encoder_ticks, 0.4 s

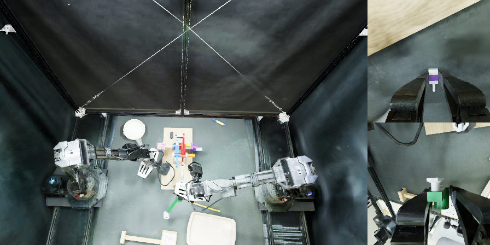R joints 7 5 13 -6 44 109, -59 5 158, 0 46 -89, -14 -88 -45, 20. L joints 18 10 34 0 46 40, 109 167 12, -1 0 -100, -92 39 1, 13. Camera -218 11 1249, 43 -1 -90, 2 -100 2
2133,2110,2191,1984,2547,3293,20,2257,2164,2433,2053,2568,2506,13

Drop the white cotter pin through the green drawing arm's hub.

2133,2110,2191,1984,2547,3293,0,2252,2099,2393,2053,2668,2501,0
